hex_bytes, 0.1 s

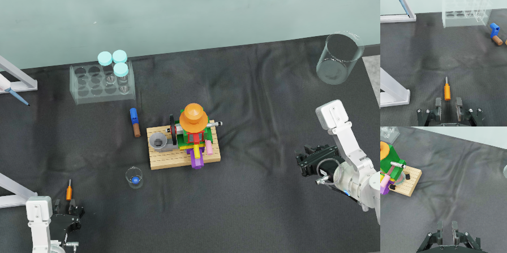R 240 909 385, -33 70 63, 88 0 47, 16. L -286 1049 311, -2 50 87, 100 0 3, 25. Camera 1083, 0 90 44, 100 0 0

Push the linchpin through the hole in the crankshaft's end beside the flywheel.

800800800800800800C7D7FF808805800800800A58
